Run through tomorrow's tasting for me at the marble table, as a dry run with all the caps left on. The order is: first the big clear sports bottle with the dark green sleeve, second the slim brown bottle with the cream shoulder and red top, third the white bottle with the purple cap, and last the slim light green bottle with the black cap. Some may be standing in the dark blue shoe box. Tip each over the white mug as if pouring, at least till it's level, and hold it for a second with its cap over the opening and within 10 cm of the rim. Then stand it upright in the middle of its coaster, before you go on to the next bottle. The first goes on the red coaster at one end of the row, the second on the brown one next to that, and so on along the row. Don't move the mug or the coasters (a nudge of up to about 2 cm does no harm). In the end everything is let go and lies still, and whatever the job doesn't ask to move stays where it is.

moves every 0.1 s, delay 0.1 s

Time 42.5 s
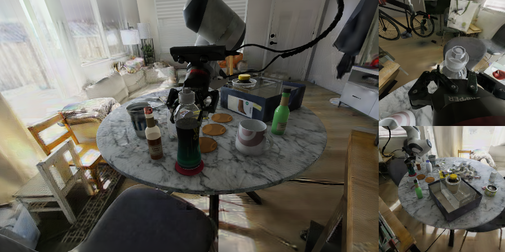C529 R495552344474555421405502532070e597442353

R498505502
R500504501
R501503500
R502502499
R502501499
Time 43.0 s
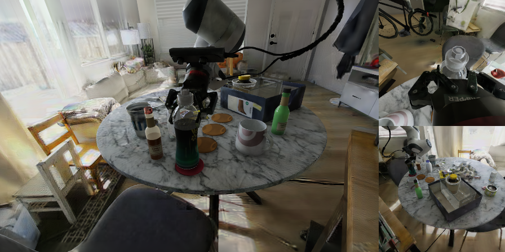C529 R494553345473557422406500533070e597442353

R502500499
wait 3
R502501499
R503503499
R503504499
R503505499
R503504499500500500519
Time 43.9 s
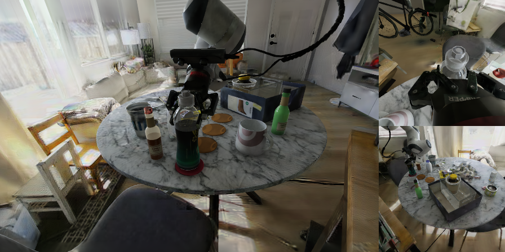C529 R494554344473557422406500533070e597442353

R503504499500500500519
R503503499500500500519
R502502499500500500512
R504489511
R507476522
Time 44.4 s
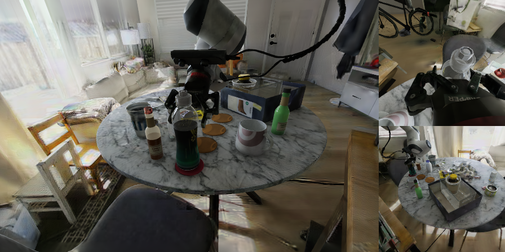C529 R495554344473557422406500533089e597442353

R509464537
R512456547498501499500
R510460550
R507468549497501497500
R499480544497501497500
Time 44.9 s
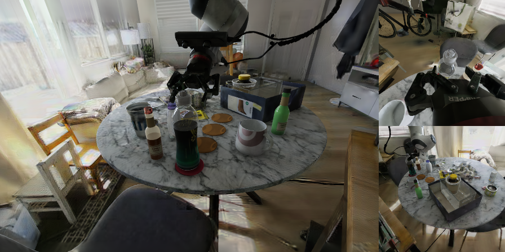C529 R495542357469556423406496535089e600440354

R491489541496502497500
R482498538496502497476
R475504536495501496476
R469510532495501496479
R466514528495501496490
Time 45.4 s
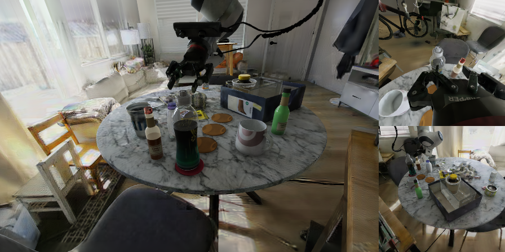C529 R490537371465554423408495539070e599444359

R475513521496500496500
R476515513496500496500
R479515508496499496500
R480515505497499496500
R483514505497499496500
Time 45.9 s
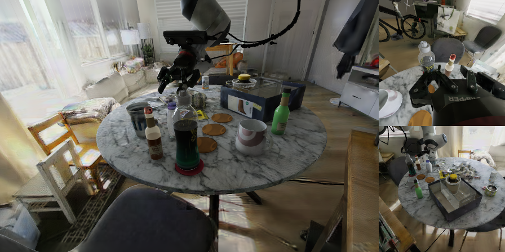C529 R480542376463551422409496541065e593455365

R487513503498499496500
R490512501498500496500
R492511500498500496500
R493510500498500496500
R493510500499500496500
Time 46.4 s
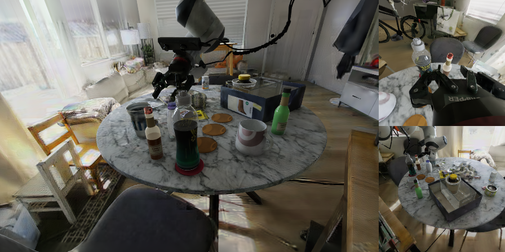C529 R476545375463550422409497541065e590459366

R493511500499500496500
R494510501499501496500
R495508502499501496500
R496506504499501497500
R496505505500501497500
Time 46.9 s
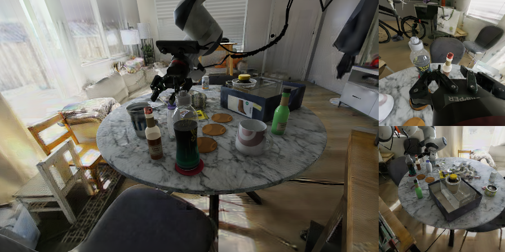C529 R475547374464549421409497540065e589461367

R497504505500501497500
R497505504500501497500
R498505503500501497500
R499505502
R500503501
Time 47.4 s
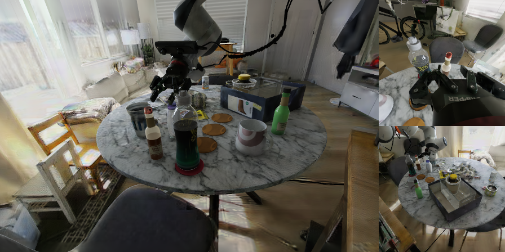C529 R474547375463550421409499542065e589462367

hold
hold
hold
hold
hold
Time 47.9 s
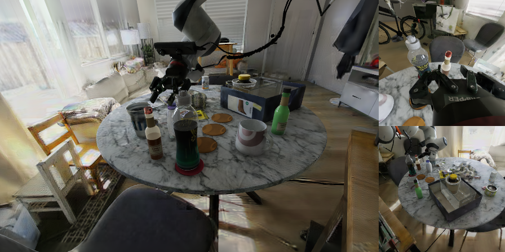C529 R474548375464550422409500542065e588463367

hold
R497505491
R492511482
R488516474
R486520470
R487521468
R487520470
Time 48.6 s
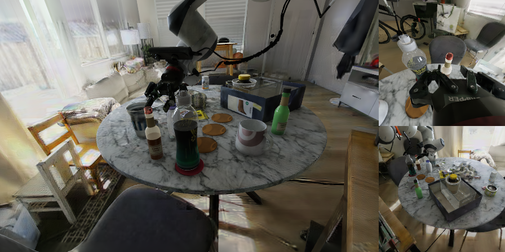C529 R470552368465551421409500540065e586464365

R489516474
R491512479
R494507485
R496504490498502501500
R497502494498502501460
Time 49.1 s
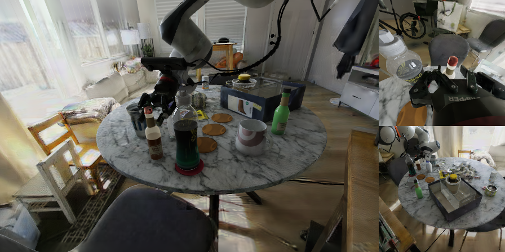C529 R467558359466552422408500540065e583466363

R498501497498502502460
R498501497498502502460
R498501497498502502460
R498500498498502502460
R499499499499502502470
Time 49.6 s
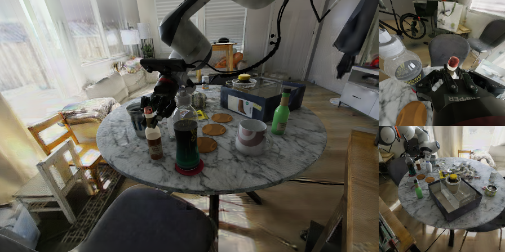C529 R466559358466552421408501540028e583466363

R501498501499501501476
R503496504500500501476
R503486504500500501476
R503477504
R503458504
R503440503
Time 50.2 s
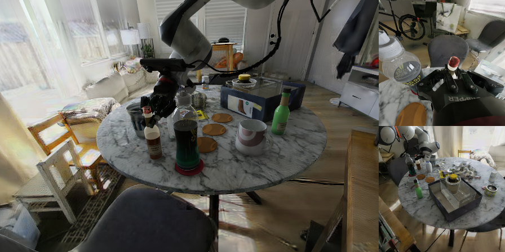C529 R466557358465551421409500541025e583465362

R505446502
R508459500
R510476499
R512488498
R512492498497499499490
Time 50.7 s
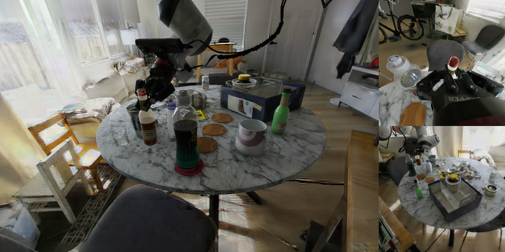C529 R464546359463552423409498542025e585460361

R511490499
R508489499
R505489499
R502492498
R500496498
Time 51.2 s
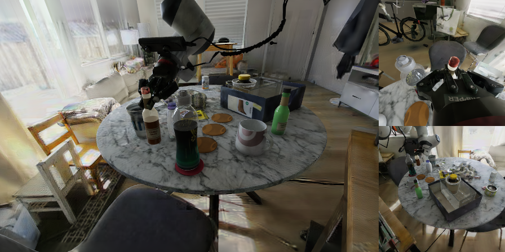C529 R467544359465550421409500541025e586459361

R499499498
R498501499
R498502500
R498502501
R498502502
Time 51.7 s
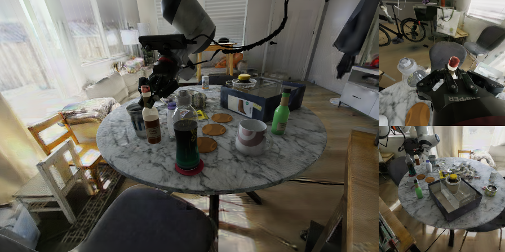C529 R467543358465550421409500541025e587458361

R498501502
R506500507500501496490
R513498513500501492490
R524496519500501487490
R534494523501500484490
R539492523501500481490
R541491522502500480490
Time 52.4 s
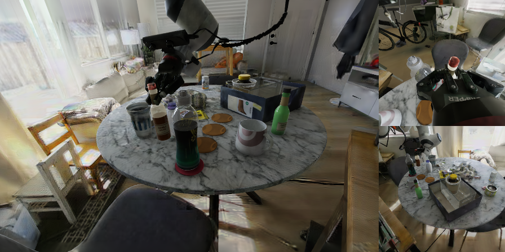C529 R473542363468552421411512543025e588457362

R543492518502500478490
R544493515502501478490
R545494512501501477490
R547495509501501477490
R549495506501501476490
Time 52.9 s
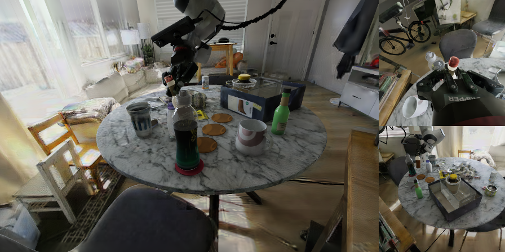C529 R487539370481558421418534545025e592453362

R550496504501501476490
R550496502502501477490
R550497500502501477490
R551498499502501477490
R551499498501500477490
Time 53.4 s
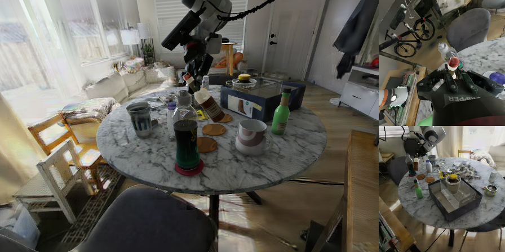C529 R503537371495560420431556546025e595449361

R551501497501500478490
R550502496502500478490
R550505495502501478490
R549506495502501479490
R549507494502501479490
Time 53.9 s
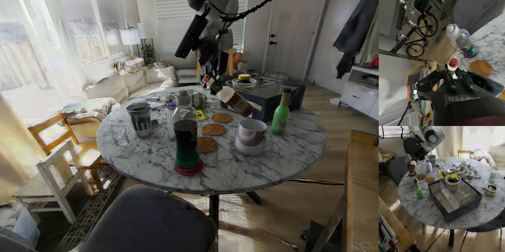C529 R519539370509558419449572547025e597446360

R549509494502500478490
R548510493502500477490
R547511493501500477490
R546513493501500476490
R546514494501500474490
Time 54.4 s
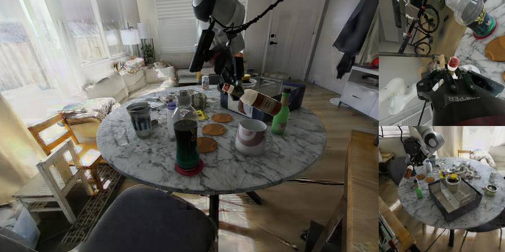C529 R535543368521553418472584547025e598445359

R544515495501500473490
R540516496501500474490
R530514498501499480490
R525513500501498481490
R522512501501498482490
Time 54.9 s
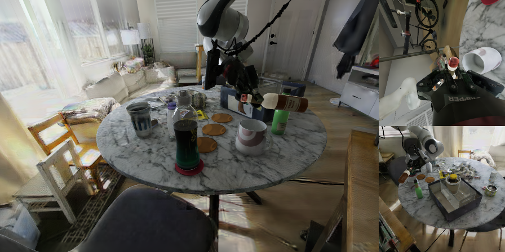C529 R550549365533544417499588547025e597447360

R521510501501498483490
R518509502501498485490
R516508503501498487490
R514507504501497488490
R514506504501497489490
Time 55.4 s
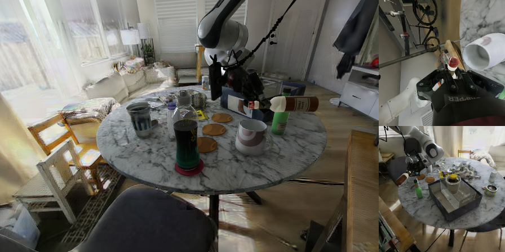C529 R555552364538538416513588546025e595450361

R513506504501497489490
R512506504501497490490
R510504505501497492490
R508503506501496494490
R506501506501496495490
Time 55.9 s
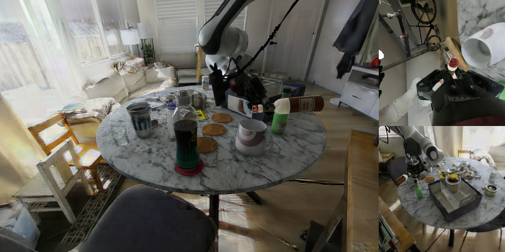C529 R557554363540535415522586546025e593451362

R505500506501496496490
R504500507501496497490
R504500507501496497490
R503500506501496498490
R501501504
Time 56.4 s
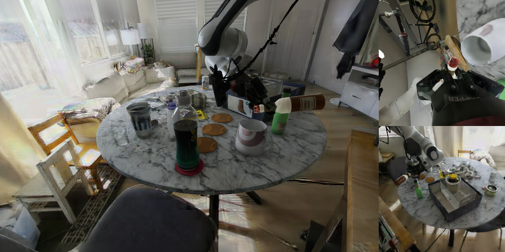C529 R559553364543534416523585547025e593452362

R500501502
hold
hold
hold
hold
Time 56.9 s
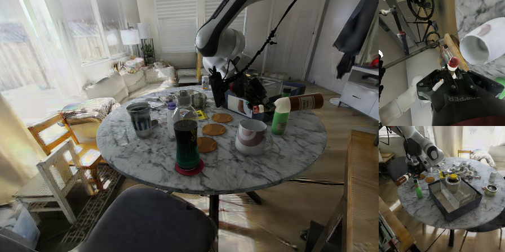C529 R559554365545534417523585548025e592453362

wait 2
R496494500499499506490
R492489501499498512490
R485482502499497520490
R480477502499497525490
R476474501499497528490
R473474501499498530490
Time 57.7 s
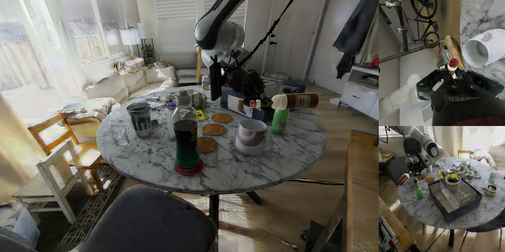C529 R555550366543539419507588546025e593451361

R471476500499498530490
R470478500499499531490
R468480500498499530490
R466480500498499530490
R465481500498498530490
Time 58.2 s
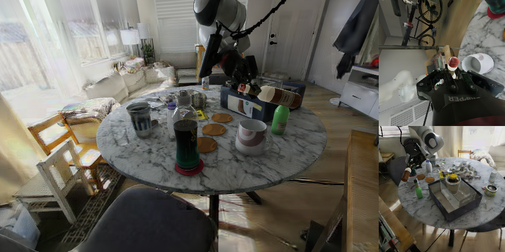C529 R545541368533550420474586543025e598444358

R462482502498498530490
R460483503499498530490
R459484503499498530490
R459487504499498530490
R460489504498498530490
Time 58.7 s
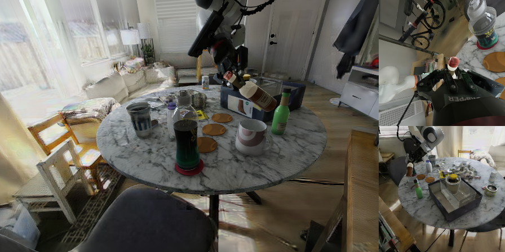C529 R533535369519557420443573538025e600442357

R461493504498499530490
R463497505498499530490
R465503505498499530490
R467508505498498530490
R469515505498498529490
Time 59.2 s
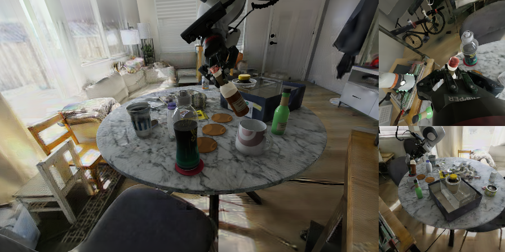C529 R520533370504559419419549532025e601442358

R471521504498499529490
R474527504497499529490
R476531504497499529490
R479533504498500526490
R482532504498501522490
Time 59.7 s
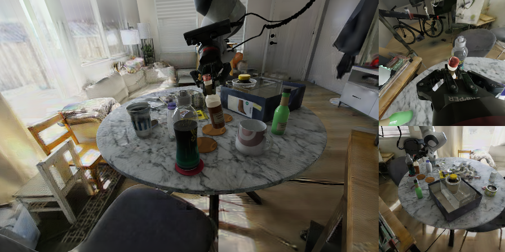C529 R512541371489555417405520525025e600445362

R485527503499501518490
R488518502499502513490
R489514502499503509490
R490511502500503507490
R490511502500504506490
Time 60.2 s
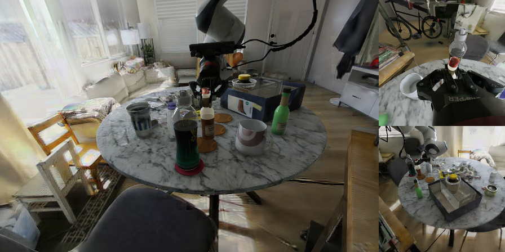C529 R510550372483551415403504522025e598450366

R491511503500504505490
R491511503500504505490
R492509503499504504490
R492509502499504504490
R491508503500504503490
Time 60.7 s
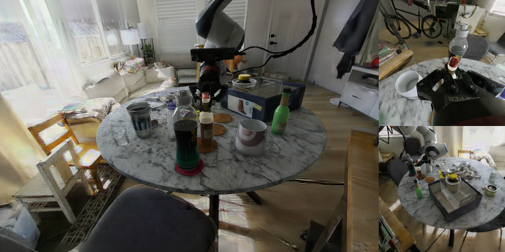C529 R510554372483550415402502521025e598452367

R491506503500504503490
R491503503500504503490
R491502503500504503490
R491501504500504503490
R491501504500504503490
R491501504500505503490
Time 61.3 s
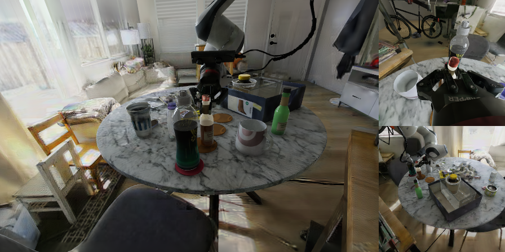C529 R510556372482550415402501521025e597452367

R493501503500504502490
R496501501
hold
hold
R501500498
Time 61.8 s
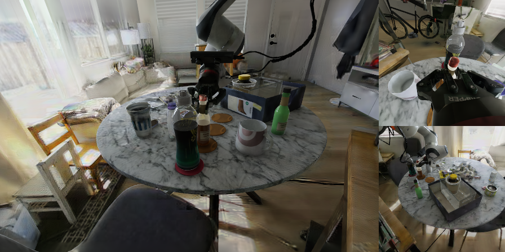C529 R507556373478549416403499525025e598453368

R502500498
R502499499
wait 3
R502500499
R503502499
R503504499
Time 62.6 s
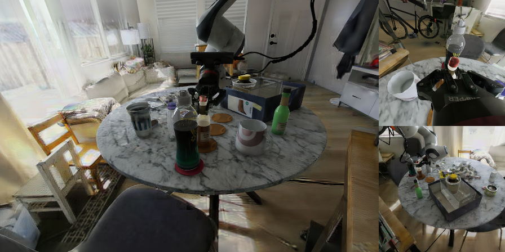C529 R507557372478549416403499525025e598453368

R502504499
R501502500500500500540
R501502500500500500540
R501501500500500500540
R502501500500500500530
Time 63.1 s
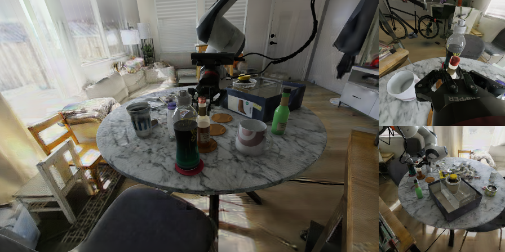C529 R507557372477549416403499525039e598453368

R503492511502499499521
R503482522504499499511
R498475533508499497500
R494472539512499495500
R490476539514499492500
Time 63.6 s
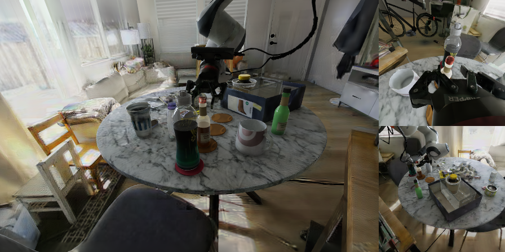C529 R506552378475552418404496526065e599451368

R486480535515499491500
R482487533516499490500
R479493532517499490500
R475499532518499490519
R471504534519500490519
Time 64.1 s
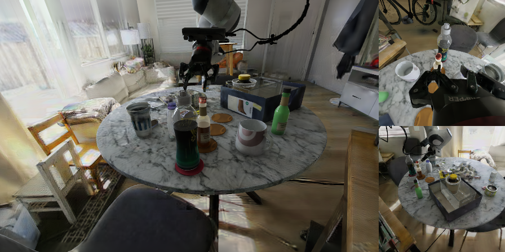C529 R501543390478567429403495525067e598450366

R467513533519500490516
R466520531517500490506
R473522524512500492500
R475526520510501493500
R478527519509501494500
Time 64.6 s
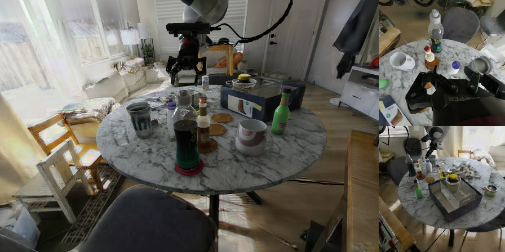C529 R492543398483580443403497524084e593454365

R480527517508501494500
R482524514508501494500
R485522511507501495500
R488521509506501495500
R490520507505501495500
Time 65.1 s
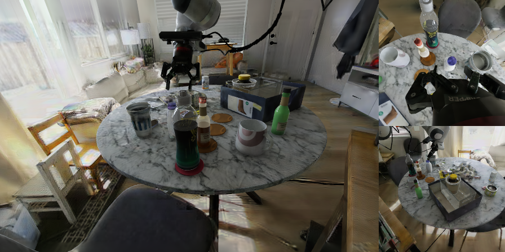C529 R486548401484584447403497524084e589460365

R492519507505501495500
R492520506505501495500
R492519506505501496500
R493517505504501496500
R495514505504501496500
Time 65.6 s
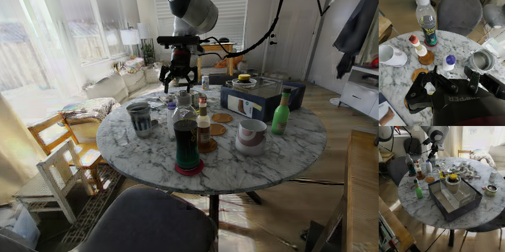C529 R485552401485585449403497524084e587463366

R496512506504501496500
R496510506504501496500
R496510505503501496500
R496510505503501496500
R497509504503500496500
